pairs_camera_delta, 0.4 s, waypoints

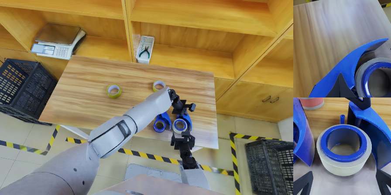R 213 231 902, 2 -51 86, 100 1 -2, 89. L 251 109 928, 61 60 53, -43 80 -41, 0. Base. Head 11 63. Camera 951, 0 -46 -89

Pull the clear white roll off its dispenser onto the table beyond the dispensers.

R: position x=-4 y=-6 z=+8 rotation rx=-0.3 ry=-0.1 rz=-0.3 grip=+1 | L: position x=+0 y=+2 z=+4 rotation rx=-0.1 ry=-0.2 rz=+0.2 | head pan=+0.0 tilt=+0.1
